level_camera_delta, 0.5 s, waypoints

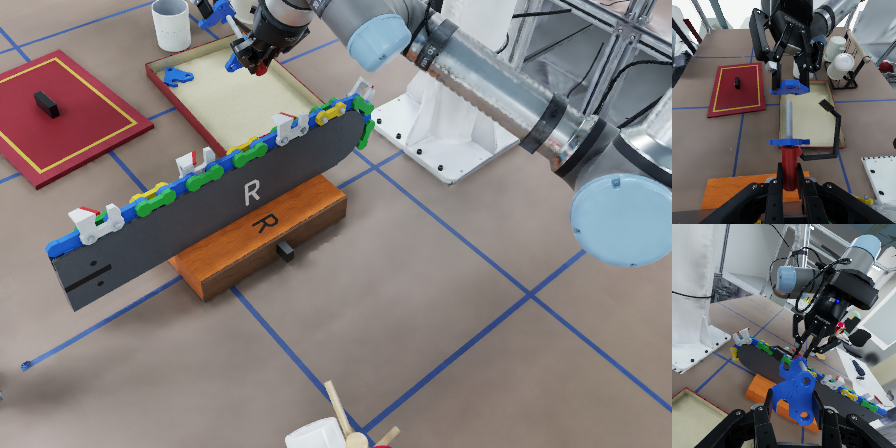R -161 601 999, 54 46 -71, -55 -44 -71, 54. L -86 624 891, -31 87 40, 79 0 61, 20. Camera 904, 5 75 66, 100 -7 0

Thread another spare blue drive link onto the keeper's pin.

R508503485500501500460 L500499501500500500480
